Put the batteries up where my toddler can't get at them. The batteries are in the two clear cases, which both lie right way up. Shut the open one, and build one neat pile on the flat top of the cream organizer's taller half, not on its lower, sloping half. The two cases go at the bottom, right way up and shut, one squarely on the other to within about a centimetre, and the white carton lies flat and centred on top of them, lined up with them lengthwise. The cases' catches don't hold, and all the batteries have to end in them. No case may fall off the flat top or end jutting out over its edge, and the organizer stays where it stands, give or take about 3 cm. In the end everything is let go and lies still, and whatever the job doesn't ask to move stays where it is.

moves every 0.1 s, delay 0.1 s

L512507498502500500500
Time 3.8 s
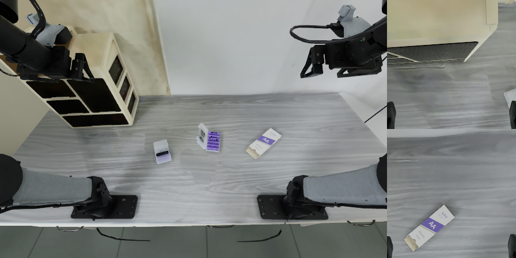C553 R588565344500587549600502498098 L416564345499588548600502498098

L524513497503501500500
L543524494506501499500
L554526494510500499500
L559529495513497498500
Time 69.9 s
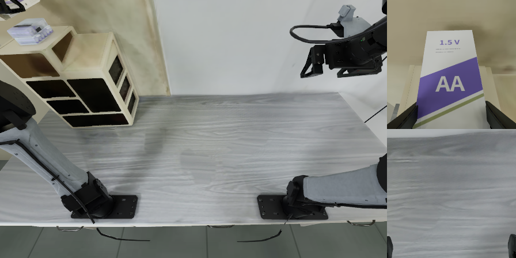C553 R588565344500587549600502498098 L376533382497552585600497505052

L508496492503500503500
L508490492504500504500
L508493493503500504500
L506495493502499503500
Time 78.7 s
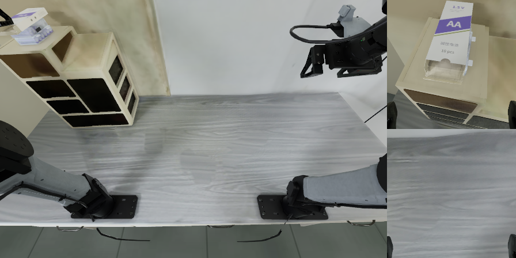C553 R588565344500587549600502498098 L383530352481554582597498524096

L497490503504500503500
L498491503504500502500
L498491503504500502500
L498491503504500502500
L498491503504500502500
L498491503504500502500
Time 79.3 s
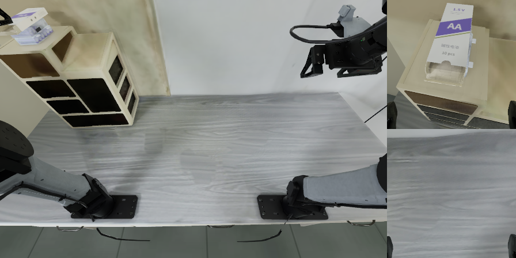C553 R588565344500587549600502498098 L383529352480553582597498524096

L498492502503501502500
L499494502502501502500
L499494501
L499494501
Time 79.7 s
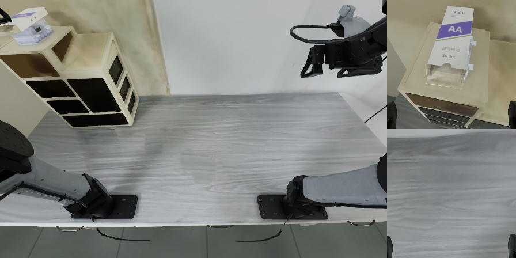C553 R588565344500587549600502498098 L382529352480552583597499524096

L499494501
L499494502
L499494502
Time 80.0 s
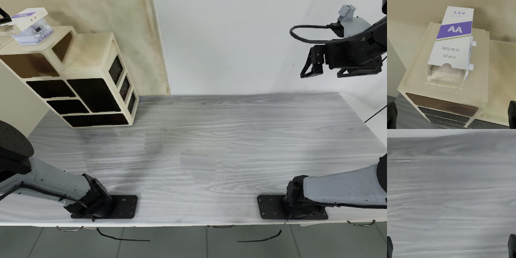C553 R588565344500587549600502498098 L383529352480552583597499524096

done
